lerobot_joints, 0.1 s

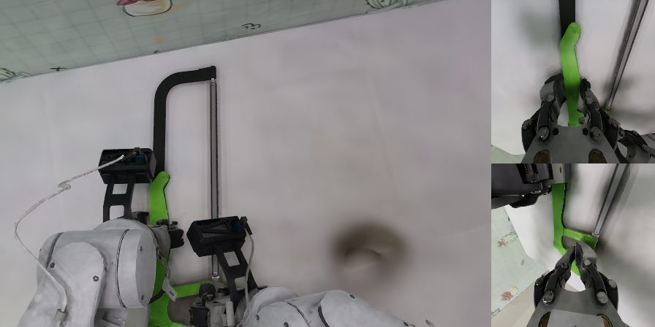R joints -81 -100 47 -88 -58 45 54, 303 162 28, 26 49 -83, -10 -84 -53, 0. L joints 57 -58 -46 -89 44 17 -70, 423 190 15, 21 -13 -97, -30 -95 7, 28. Camera 323 81 763, 20 -6 -98, -32 -95 -1
{"right_j1.pos": -81.0, "right_j2.pos": -99.8, "right_j3.pos": 47.3, "right_j4.pos": -88.3, "right_j5.pos": -58.1, "right_j6.pos": 45.0, "right_j7.pos": 53.6, "right_grip.pos": 0, "left_j1.pos": 56.9, "left_j2.pos": -58.3, "left_j3.pos": -45.6, "left_j4.pos": -88.6, "left_j5.pos": 43.6, "left_j6.pos": 16.6, "left_j7.pos": -70.4, "left_grip.pos": 23}

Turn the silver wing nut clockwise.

{"right_j1.pos": -81.9, "right_j2.pos": -98.2, "right_j3.pos": 47.6, "right_j4.pos": -89.9, "right_j5.pos": -57.8, "right_j6.pos": 44.7, "right_j7.pos": 54.0, "right_grip.pos": 0, "left_j1.pos": 56.9, "left_j2.pos": -58.3, "left_j3.pos": -45.6, "left_j4.pos": -88.6, "left_j5.pos": 43.6, "left_j6.pos": 16.6, "left_j7.pos": -70.4, "left_grip.pos": 0}
